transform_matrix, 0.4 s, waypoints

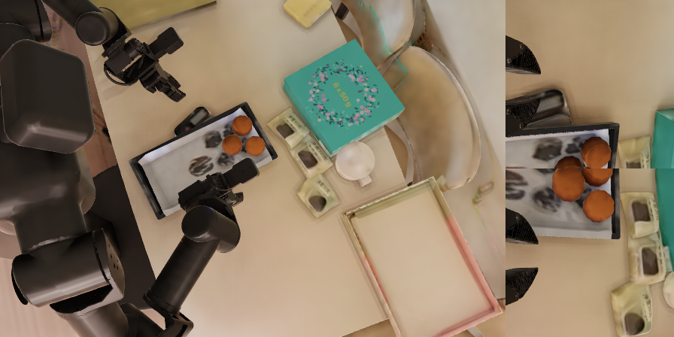R 320 -84 122, 36 12 -92, 17 -98 -6, 28. L 260 236 126, 40 -12 -91, 16 -97 20, 28. Camera 245 -356 1460, 10 23 -97, 94 -33 2
right matrix: 0.916 0.172 0.361 0.320 0.138 -0.983 0.119 -0.084 0.376 -0.059 -0.925 0.122; gripper: 0.028
left matrix: 0.902 0.162 0.400 0.260 0.226 -0.967 -0.118 0.236 0.368 0.197 -0.909 0.126; gripper: 0.028

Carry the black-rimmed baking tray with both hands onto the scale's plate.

left matrix: 0.902 0.163 0.400 0.258 0.226 -0.967 -0.117 0.252 0.368 0.196 -0.909 0.126
